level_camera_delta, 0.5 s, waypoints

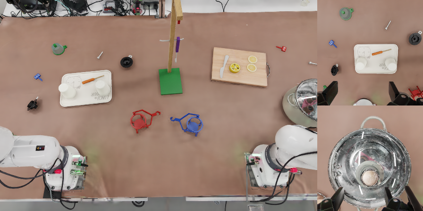R 817 804 385, -2 100 -2, 5 -2 -100, 70. L -490 565 615, -4 99 -10, 99 5 9, 84. Camera 1045, -1 93 36, 100 1 0

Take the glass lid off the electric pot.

R504500492501503498501
